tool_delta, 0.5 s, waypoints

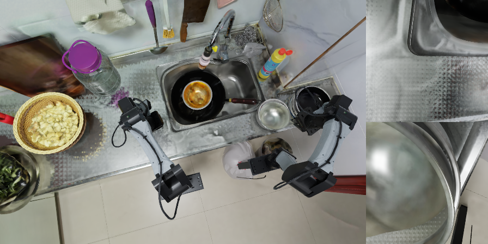R 501 917 224, -17 96 23, 54 29 -79, 18. L -104 903 210, 33 92 21, 83 -39 40, 25. Camera 1085, 0 97 23, 100 0 0

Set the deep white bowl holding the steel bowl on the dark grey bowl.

R500500500500500500501 L496506492497503502501
